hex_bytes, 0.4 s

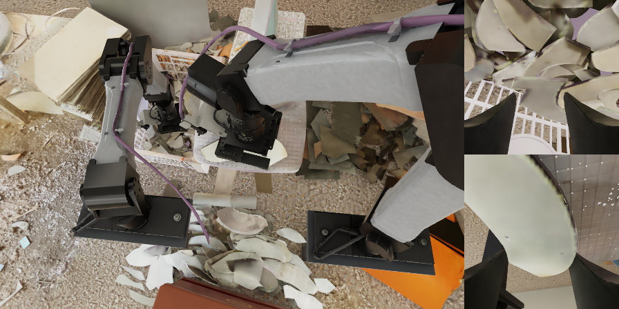R 50 530 230, 4 100 5, 30 -6 95, 65. L -229 929 524, -8 100 5, -25 -7 96, 53. Camera 1060, -4 92 39, 100 4 0

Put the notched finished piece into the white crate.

8057FD7FF8008008005427F280589A7F18017FF724
